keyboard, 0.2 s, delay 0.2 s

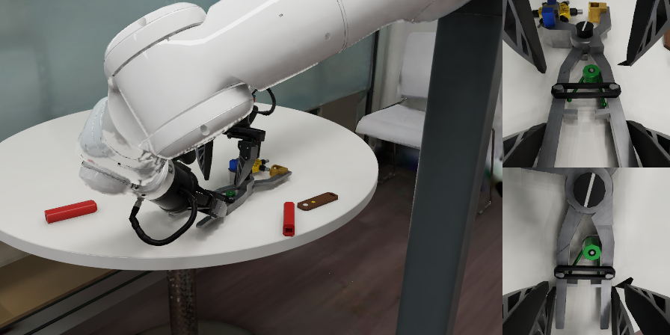R -53 407 907, -13 97 -21, 84 0 -54, 71. L -81 447 864, 44 64 63, 82 0 -57, 68. Camera 465, 0 39 92, 100 0 0

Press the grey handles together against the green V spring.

R> r1 x1 L> z16
